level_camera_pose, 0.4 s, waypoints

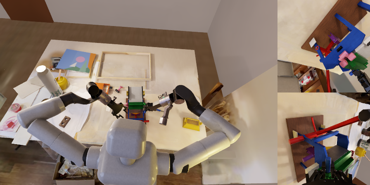R 71 985 547, -71 71 2, -71 -71 -3, 11. L -71 947 493, 63 75 -20, 64 -36 68, 31. Camera 1152, 2 82 57, 100 -3 0
R518746387429571502429429497011 L482737373563575480564464568031

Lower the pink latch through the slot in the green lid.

R518746387429571502429429497031
